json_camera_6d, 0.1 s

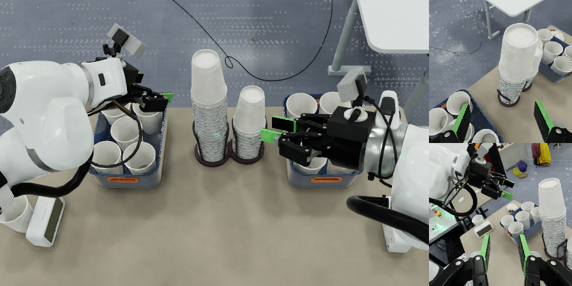R 104 -25 740, -85 -22 47, 51 -48 71, 44. L -127 -120 899, 53 -14 83, 75 52 -39, 89. Camera 1058, -2 -55 -83
{"right": {"position": [0.104, -0.025, 0.740], "rotation": [-0.077, -0.848, -0.524, 0.514, -0.484, 0.708], "gripper": 0.044}, "left": {"position": [-0.127, -0.120, 0.899], "rotation": [0.380, -0.840, -0.389, 0.755, 0.524, -0.395], "gripper": 0.089}}

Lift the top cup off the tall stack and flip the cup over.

{"right": {"position": [0.104, -0.025, 0.740], "rotation": [-0.077, -0.848, -0.524, 0.514, -0.484, 0.708], "gripper": 0.044}, "left": {"position": [-0.079, -0.154, 0.885], "rotation": [0.357, -0.792, -0.495, 0.713, 0.574, -0.402], "gripper": 0.089}}
